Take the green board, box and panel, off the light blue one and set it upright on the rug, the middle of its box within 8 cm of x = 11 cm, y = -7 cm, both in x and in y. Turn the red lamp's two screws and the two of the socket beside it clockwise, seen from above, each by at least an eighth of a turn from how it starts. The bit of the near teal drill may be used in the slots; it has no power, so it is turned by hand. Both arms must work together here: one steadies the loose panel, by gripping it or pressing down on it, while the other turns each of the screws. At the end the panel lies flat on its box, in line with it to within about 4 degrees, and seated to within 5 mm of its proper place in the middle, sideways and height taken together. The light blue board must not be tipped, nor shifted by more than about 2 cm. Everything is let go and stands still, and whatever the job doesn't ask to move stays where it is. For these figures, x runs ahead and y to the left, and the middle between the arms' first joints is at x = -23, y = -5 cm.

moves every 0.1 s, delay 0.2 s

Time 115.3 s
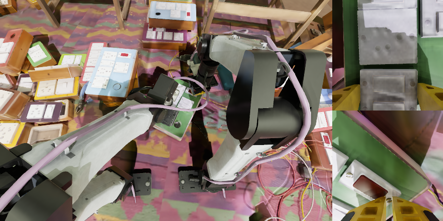C567 R535629326501600498597499523010 L500630305519591536588500453057

R500475503502459501500 L501502500
R489484508503454501500 L501502500
R479488514502457501500 L501502500
R470490521503463501500 L500502500
R470494523503469501500 L500502500
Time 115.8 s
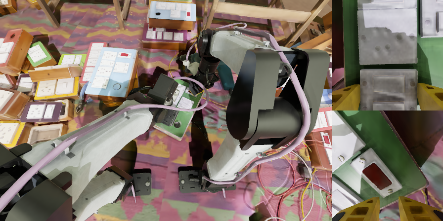C567 R533625327501600497584501554020 L500630305519591536588500453057

R478497515501476501500 L501502500
R488495509501473501500 L501502500
R495493506501467501500 L501502500
R498492505501461501500 L501502500
R498492504501458501500 L501502500
